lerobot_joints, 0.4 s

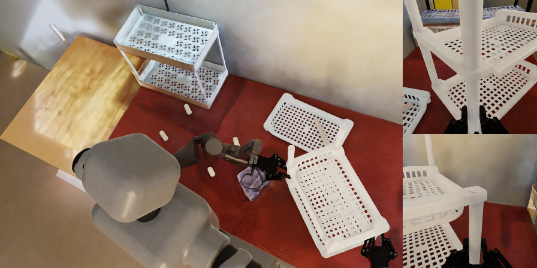R joints -49 41 36 -84 54 -25 56, 320 -477 132, 89 44 -9, 44 -90 0, 17. L joints -11 15 47 -103 -10 23 -27, 351 -174 132, 27 -93 -26, -96 -28 0, 17. Camera 0 -347 1240, 25 41 -88, 57 -80 -20
{"right_j1.pos": -48.7, "right_j2.pos": 41.4, "right_j3.pos": 35.6, "right_j4.pos": -84.3, "right_j5.pos": 53.7, "right_j6.pos": -24.6, "right_j7.pos": 55.6, "right_grip.pos": 24, "left_j1.pos": -10.9, "left_j2.pos": 14.8, "left_j3.pos": 46.8, "left_j4.pos": -103.1, "left_j5.pos": -10.3, "left_j6.pos": 22.8, "left_j7.pos": -27.1, "left_grip.pos": 25}

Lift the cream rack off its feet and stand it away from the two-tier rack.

{"right_j1.pos": -46.8, "right_j2.pos": 41.8, "right_j3.pos": 34.8, "right_j4.pos": -80.0, "right_j5.pos": 54.5, "right_j6.pos": -25.9, "right_j7.pos": 57.4, "right_grip.pos": 0, "left_j1.pos": -12.0, "left_j2.pos": 12.6, "left_j3.pos": 48.3, "left_j4.pos": -99.7, "left_j5.pos": -9.3, "left_j6.pos": 21.7, "left_j7.pos": -27.0, "left_grip.pos": 0}
